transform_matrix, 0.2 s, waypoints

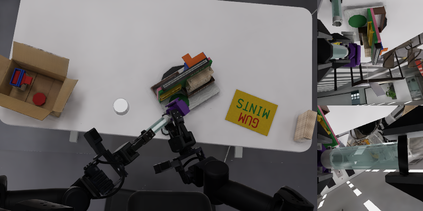R 388 14 186, 85 51 12, 12 -42 90, 48. L 302 77 229, 73 -58 -36, 13 -41 90, 38. Camera 130 17 1420, 22 3 -97, 14 -99 0
right matrix: -0.509 0.122 0.852 0.388 0.749 -0.425 0.509 0.014 0.424 0.897 0.125 0.186; gripper: 0.048
left matrix: 0.668 0.128 0.733 0.302 0.710 -0.406 -0.575 0.077 0.224 0.905 -0.362 0.229; gripper: 0.038

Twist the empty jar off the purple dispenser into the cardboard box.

right matrix: -0.508 0.122 0.853 0.388 0.750 -0.425 0.508 0.014 0.424 0.897 0.124 0.187; gripper: 0.003
left matrix: 0.669 0.128 0.733 0.300 0.709 -0.406 -0.576 0.077 0.224 0.905 -0.362 0.229; gripper: 0.000
